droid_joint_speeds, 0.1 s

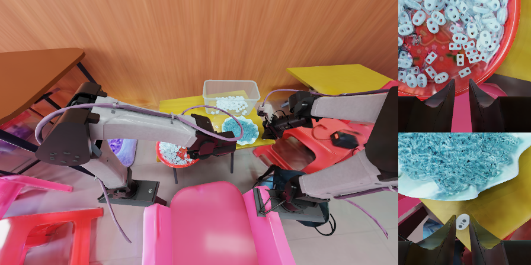R joints -7 88 47 -35 -34 -64, 281 -275 34, 26 53 -81, 88 -47 -2, 15. L joints -73 102 70 -64 -39 -101, 165 49 68, 58 26 -77, 43 -90 1, 16. Camera -90 -5 549, 59 8 -81, 8 -100 -4

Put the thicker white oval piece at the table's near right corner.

[0.00, 0.06, -0.06, 0.13, 0.02, 0.00, 1.00, 0.06, 0.05, -0.07, 0.14, 0.02, 0.05, 0.81]
